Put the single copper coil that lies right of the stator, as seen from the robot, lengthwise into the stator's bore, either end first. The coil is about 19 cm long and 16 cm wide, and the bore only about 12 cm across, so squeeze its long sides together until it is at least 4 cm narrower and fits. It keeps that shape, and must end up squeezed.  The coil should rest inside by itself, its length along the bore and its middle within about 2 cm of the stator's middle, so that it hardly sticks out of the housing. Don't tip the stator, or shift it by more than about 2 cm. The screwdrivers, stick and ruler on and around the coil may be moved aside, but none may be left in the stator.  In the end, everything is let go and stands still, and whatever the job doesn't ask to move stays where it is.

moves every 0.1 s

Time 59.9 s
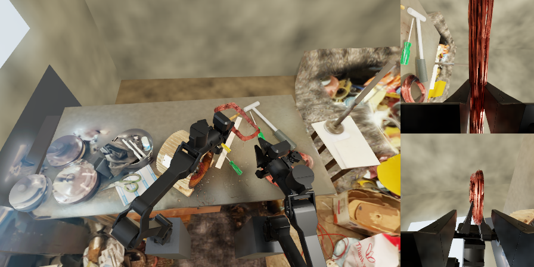C557 R544659346458503591491599493042 L526662367574516566512401511008

R491508525
R490506525
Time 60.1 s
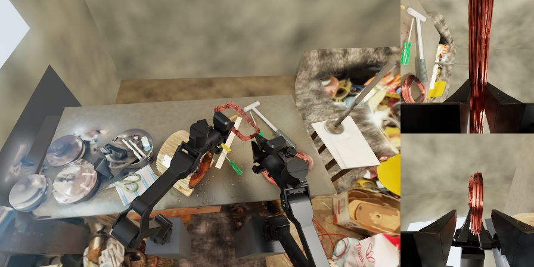C557 R542660352459503591492599493042 L526662367574516566512401511008

R493502517
R496501510
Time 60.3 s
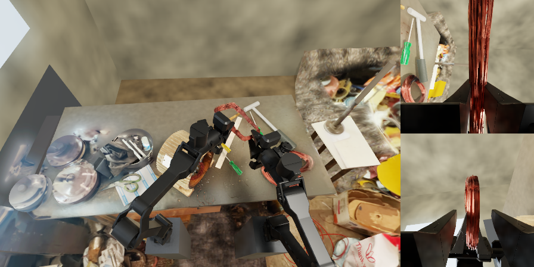C557 R541662356459505591492599491042 L526662367574516566512401511008

R499500503500500500460
R500500501500500500460
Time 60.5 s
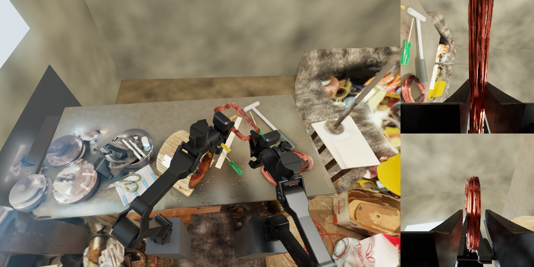C557 R540662356459505591492599491018 L526662367574516566512401511008

R500500500500500500474
R500500500500500500492
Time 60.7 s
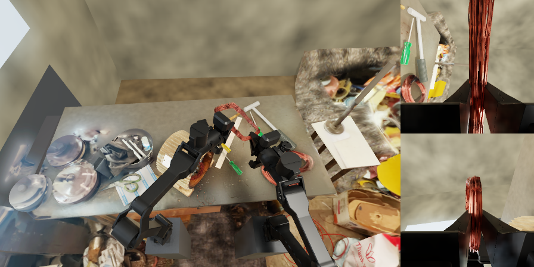C557 R540662356459505591492599491008 L526662367574516566512401511008

R500500500500500500493
R501500501500500500493
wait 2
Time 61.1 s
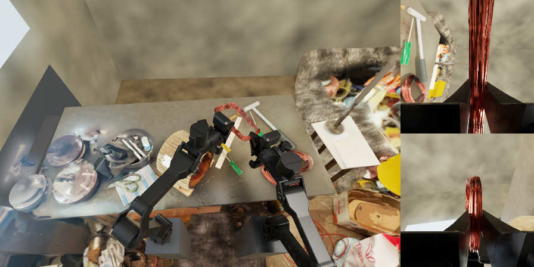C557 R541662356458505591492599491008 L526662367574516566512401511008

hold
hold
L499500500500500500539
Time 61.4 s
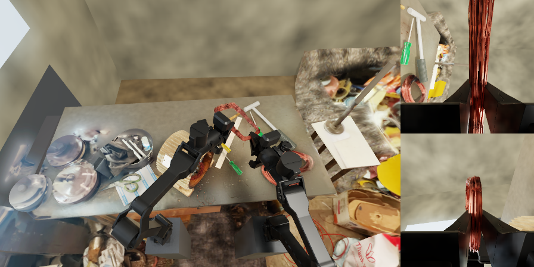C557 R540662356458505591492599491008 L526662367574516566511401511011

L500500500500500500539
L500500500500500500533
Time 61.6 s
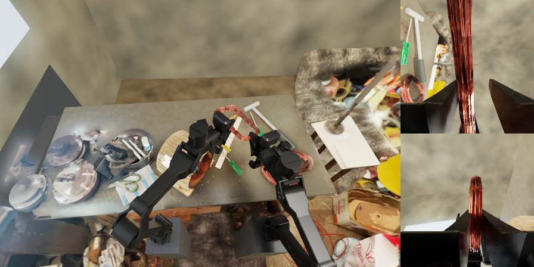C557 R540663357458506591492599490008 L526661367574515566511401510043

L501502499500500500511
L492500493
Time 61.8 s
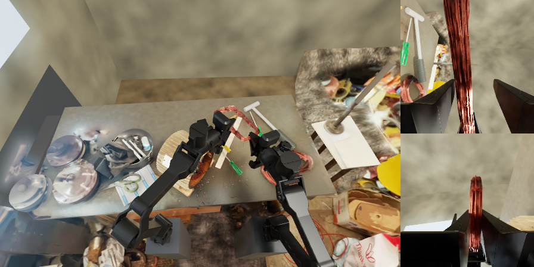C557 R540663357458506591492599490008 L525661366574515566511401510047

L484499487
L469494478500499500500
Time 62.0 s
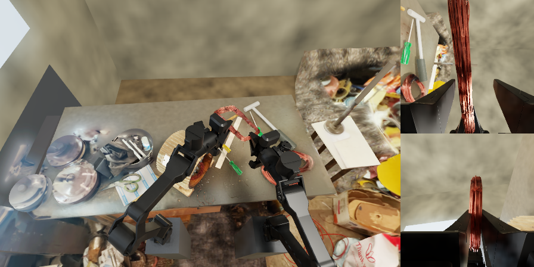C557 R540663357458506591492599490008 L521660363573515566510401510047

L458492472500497501500
R500503492499499498493 L446494477499488501500
